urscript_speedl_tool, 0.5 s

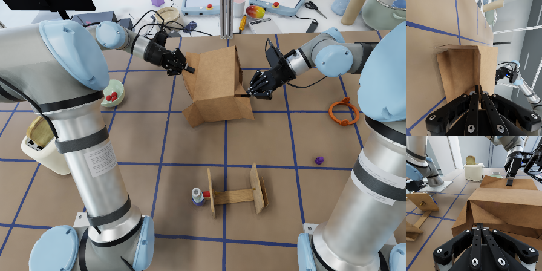R 99 651 527, -81 56 -16, -15 6 99, 1. L -98 629 643, 88 41 -24, 41 -91 -4, 3. Camera 775, -7 87 49, 100 8 0

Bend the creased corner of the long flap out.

speedl(in_tool([0.027, 0.015, -0.035, 0.00, 0.00, 0.00]), a=5) # right
rq_move(254) # right
speedl(in_tool([0.000, 0.000, -0.001, 0.00, 0.00, 0.00]), a=5) # left
rq_move(255) # left
